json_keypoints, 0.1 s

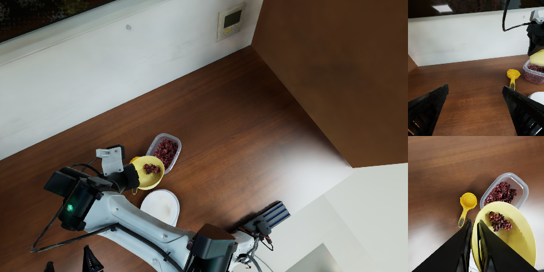R 394 -11 167, 40 -14 -91, -25 -97 4, 8. L 242 228 175, 99 -8 -11, -9 -99 -9, 96. Camera 229 -204 718, 26 -14 -95, -48 -88 0
{"right": {"points": [346.9, 6.5, 275.8, 398.0, 2.9, 166.3, 390.9, -24.4, 167.6]}, "left": {"points": [122.8, 237.6, 187.9, 236.5, 170.6, 169.5, 246.9, 285.4, 179.6]}}

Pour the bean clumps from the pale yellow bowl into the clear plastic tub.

{"right": {"points": [398.8, -26.1, 294.6, 441.2, -20.0, 182.0, 431.3, -37.1, 179.1]}, "left": {"points": [122.8, 237.8, 187.8, 236.4, 170.5, 169.5, 247.0, 285.4, 179.6]}}
